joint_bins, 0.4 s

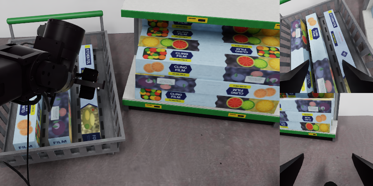R joints -3 5 0 -9 -2 0, 240 -314 111, 97 -4 -26, -4 -100 -1, 92. L joints -27 107 85 -26 -22 -4, 477 137 149, 72 4 -70, -15 -97 -21, 63. Camera -48 18 617, 71 -6 -70, -8 -100 0

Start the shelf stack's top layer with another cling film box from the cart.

128 128 128 128 128 128 255 136 141 156 92 139 99 178
